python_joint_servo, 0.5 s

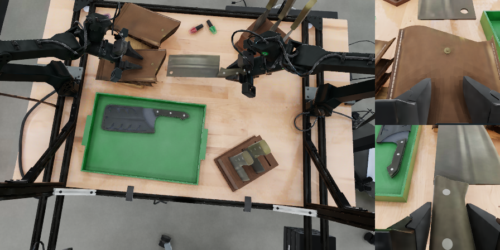R joints -15 70 39 -11 -13 -10, 60 -119 138, -1 75 -67, 100 0 -1, 30. L joints 40 59 17 1 33 25, 94 194 94, -2 -84 -54, -100 2 0, 28. Camera -298 0 967, 20 1 -98, 8 -100 1
right.servo_j([-0.263, 1.228, 0.682, -0.187, -0.224, -0.170])
right.gripper.move(0.030)
left.servo_j([0.700, 1.025, 0.295, 0.021, 0.573, 0.440])
left.gripper.move(0.028)

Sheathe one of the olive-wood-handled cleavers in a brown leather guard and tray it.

right.servo_j([-0.239, 1.347, 0.744, -0.134, -0.207, -0.147])
right.gripper.move(0.000)
